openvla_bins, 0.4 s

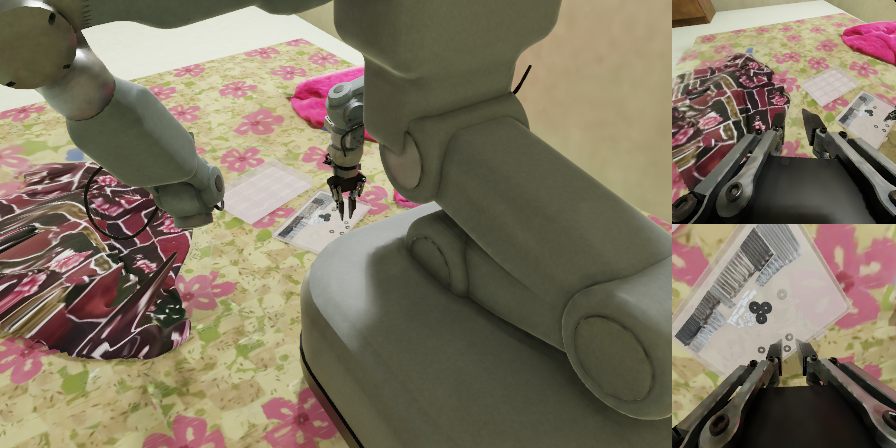R 25 -20 1455, 0 80 59, 93 -22 29, 20. L -292 -65 1163, -25 -3 97, 96 -16 24, 24. Camera 883, 0 -80 -60

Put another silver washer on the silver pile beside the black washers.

128 132 131 128 128 128 54 128 128 128 128 128 128 61
